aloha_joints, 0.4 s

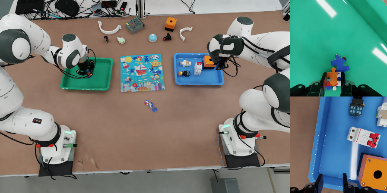R joints -36 -24 52 -157 30 137 -107, 370 -449 152, 0 0 -100, 99 14 0, 36. L joints -12 19 -5 -143 6 161 -64, 442 392 17, 0 0 -100, 66 -75 0, 26. Camera -233 9 1076, 41 0 -91, -4 -100 -1
[-0.213, 0.326, -0.080, -2.500, 0.104, 2.815, -1.109, 0.29, -0.636, -0.421, 0.909, -2.742, 0.518, 2.398, -1.869, 0.40]

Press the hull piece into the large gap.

[-0.215, 0.256, -0.124, -2.501, 0.103, 2.745, -1.021, 0.17, -0.636, -0.421, 0.909, -2.742, 0.518, 2.398, -1.869, 0.40]
